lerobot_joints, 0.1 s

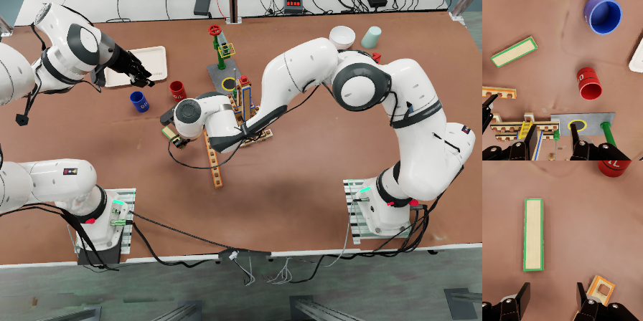R joints 43 53 39 -85 -60 131 67, 256 196 75, 28 17 -95, 63 -77 5, 58. L joints 4 -23 -22 -151 -48 136 -92, 409 313 255, 14 -44 -89, 95 30 0, 43. Camera -257 11 1030, 39 -1 -92, -5 -100 -1
{"right_j1.pos": 42.9, "right_j2.pos": 53.2, "right_j3.pos": 39.5, "right_j4.pos": -85.0, "right_j5.pos": -60.0, "right_j6.pos": 130.8, "right_j7.pos": 66.5, "right_grip.pos": 65, "left_j1.pos": 3.9, "left_j2.pos": -23.4, "left_j3.pos": -21.7, "left_j4.pos": -150.9, "left_j5.pos": -48.0, "left_j6.pos": 135.5, "left_j7.pos": -91.7, "left_grip.pos": 48}

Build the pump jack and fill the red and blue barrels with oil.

{"right_j1.pos": 44.6, "right_j2.pos": 59.2, "right_j3.pos": 41.6, "right_j4.pos": -75.0, "right_j5.pos": -56.0, "right_j6.pos": 127.4, "right_j7.pos": 58.5, "right_grip.pos": 64, "left_j1.pos": 7.2, "left_j2.pos": -24.9, "left_j3.pos": -20.8, "left_j4.pos": -147.8, "left_j5.pos": -41.5, "left_j6.pos": 129.6, "left_j7.pos": -95.4, "left_grip.pos": 48}
